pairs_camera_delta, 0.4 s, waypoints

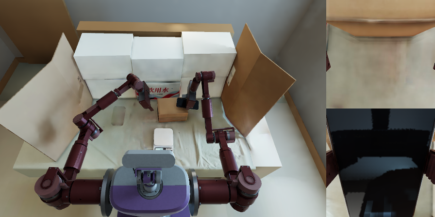R 173 -37 1348, -9 49 87, 12 -86 49, 78. L -83 -33 1350, 35 49 80, 9 83 -55, 92. Camera 1245, 3 -56 -83

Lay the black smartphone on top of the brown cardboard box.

R: position x=-70 y=+8 z=+9 rotation rx=-3.9 ry=-3.2 rz=-11.0 grip=-11 | L: position x=+3 y=+5 z=+4 rotation rx=-0.4 ry=-0.6 rz=+0.5 grip=-1
